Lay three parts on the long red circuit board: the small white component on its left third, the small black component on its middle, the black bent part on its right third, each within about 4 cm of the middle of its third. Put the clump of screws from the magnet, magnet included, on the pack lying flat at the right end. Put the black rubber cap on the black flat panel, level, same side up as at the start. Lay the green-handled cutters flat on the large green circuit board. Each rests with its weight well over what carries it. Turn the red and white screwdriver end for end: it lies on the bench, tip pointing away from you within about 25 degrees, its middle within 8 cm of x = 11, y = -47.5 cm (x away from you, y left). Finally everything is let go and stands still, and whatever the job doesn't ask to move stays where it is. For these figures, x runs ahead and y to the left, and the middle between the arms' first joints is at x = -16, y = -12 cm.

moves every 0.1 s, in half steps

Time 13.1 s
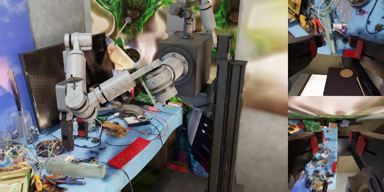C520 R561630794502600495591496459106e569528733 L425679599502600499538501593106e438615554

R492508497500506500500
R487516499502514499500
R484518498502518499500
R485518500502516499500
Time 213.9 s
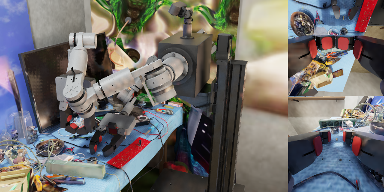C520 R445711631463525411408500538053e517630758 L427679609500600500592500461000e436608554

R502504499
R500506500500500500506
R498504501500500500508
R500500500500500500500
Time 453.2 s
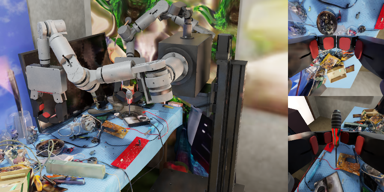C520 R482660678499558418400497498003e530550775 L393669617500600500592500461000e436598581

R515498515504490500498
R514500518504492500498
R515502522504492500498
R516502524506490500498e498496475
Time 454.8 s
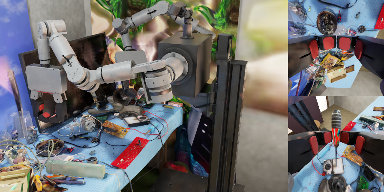C520 R495661696520570431404499471003e529549762 L393669617500600500592500461000e436598581

R514502523505490502498
R516504524505490502498
R516502524505490502498
R514502524505490502498e500500478
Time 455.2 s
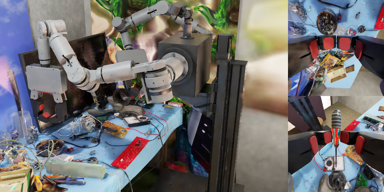C520 R498661700523572434406498465003e529548761 L393669617500600500592500461000e436598581

R514502524505488502498e498502475
R511502515505492502498
R511502515503494503498
R513502521503490503498
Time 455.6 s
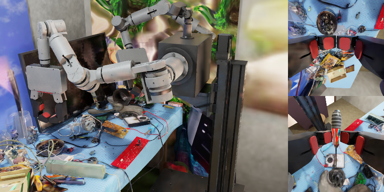C520 R500661704526574438409497459003e529548757 L393669617500600500592500461000e436598581

R514504523505488502498
R514506524506488504498
R514504524506488504498
R512502523503490503498e501500480
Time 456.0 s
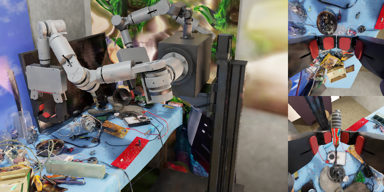C520 R504662710530578444413497450003e530548756 L393669617500600500592500461000e436598581

R514504523503490503498e500502478
R514504523506490504498
R514504524506488504498
R512504525506488504498
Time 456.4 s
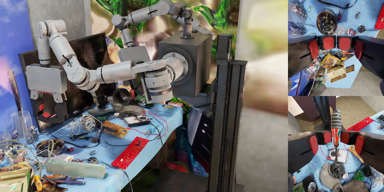C520 R506663715531580449418496443003e530547753 L393669617500600500592500461000e436598581

R512504525505490502498
R512502523503490503498
R514504523503488503498
R514504524506488504498e505500476
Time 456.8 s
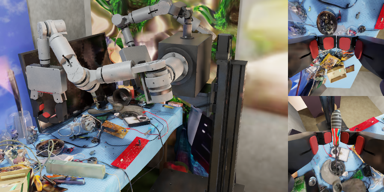C520 R508664719533582454422496437003e531547752 L393669617500600500592500461000e436598581

R512504525506490504498e507498474
R512504523506490504498
R514504524503488503498
R512504523503488503498
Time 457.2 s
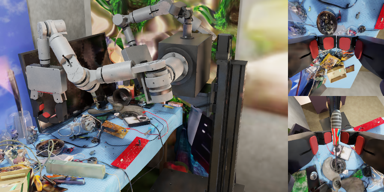C520 R511665724534585460428497431003e532546747 L393669617500600500592500461000e436598581

R512504523506490504498
R512506525506490504498
R512506525506488504498
R512506525506488504498e507500475
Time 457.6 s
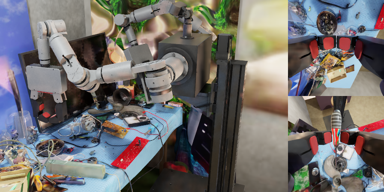C520 R515666730536587467435498424003e534544745 L393669617500600500592500461000e436598581

R512506525506488504498e507500475
R512506523503490503498
R511508521503492503498
R512510523504494505498
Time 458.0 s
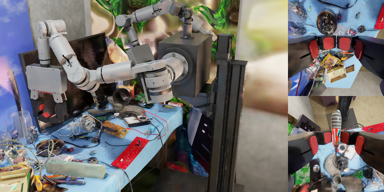C520 R517667734535589471440498420003e536543741 L393669617500600500592500461000e436598581

R511512526505494507498
R510512524505494507498
R510510524505492507498
R510510524503492507498
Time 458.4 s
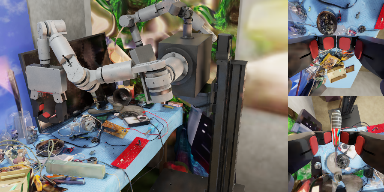C520 R520670739533591476444498417003e539541739 L393669617500600500592500461000e436598581

R510512524503494507498
R508510520504496505498
R508510520504494505498
R509512522502494506498
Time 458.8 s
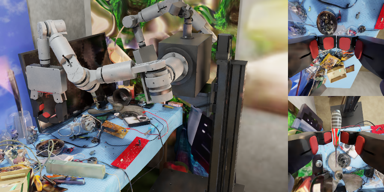C520 R522672743530593479447498415003e542539737 L393669617500600500592500461000e436598581

R510512524503494507498
R510514524505494507498e515494483
R508514525505494507498
R510514524505494507498
